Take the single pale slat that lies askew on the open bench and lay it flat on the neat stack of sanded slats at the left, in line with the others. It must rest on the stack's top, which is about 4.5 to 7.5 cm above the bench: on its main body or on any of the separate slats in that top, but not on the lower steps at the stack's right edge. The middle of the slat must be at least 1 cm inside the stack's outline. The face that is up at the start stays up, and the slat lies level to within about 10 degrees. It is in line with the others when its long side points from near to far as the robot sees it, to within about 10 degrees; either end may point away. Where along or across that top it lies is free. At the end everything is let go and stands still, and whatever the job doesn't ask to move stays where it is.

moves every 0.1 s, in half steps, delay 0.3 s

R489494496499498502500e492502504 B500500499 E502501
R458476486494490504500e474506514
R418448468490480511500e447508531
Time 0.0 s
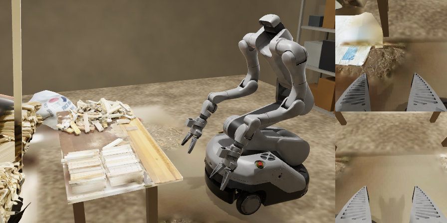C520 R529761770453586482468503595119e644656795 L567760661455588485468500595119e681656687 E500536

R382418467488474517500e423508546
R363392462487468519500e403504556
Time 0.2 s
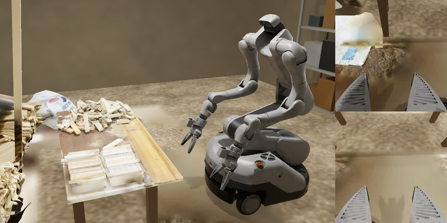C520 R528760769453586480466503594119e643657796 L567760661455588485468500595119e681656687 E500536

R357368469489462520500e386494563
R362350479489460520500e378482567
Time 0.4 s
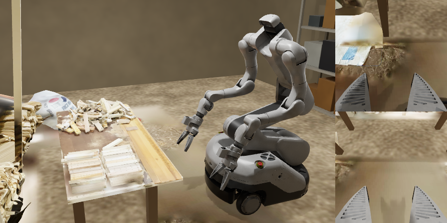C520 R519754766452583473459506591119e637657800 L567760661455588485468500595119e681656687 E500536

R374340491492462518500e380470567
R393340504497464516500e388458564
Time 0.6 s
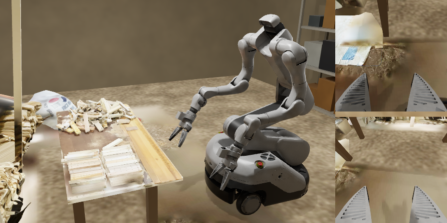C520 R506743762451579463448508585119e627658806 L567760661455588485468500595119e681656687 E500536

R416350512499468515500e400452559
R435368518501476511500e420452551
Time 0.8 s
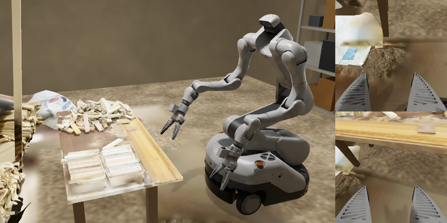C520 R494729760453574452436508576119e616655812 L567760661455588485468500595119e681656687 E500536

R456398519502482507500e440460539
R474436514501488504500e465474524
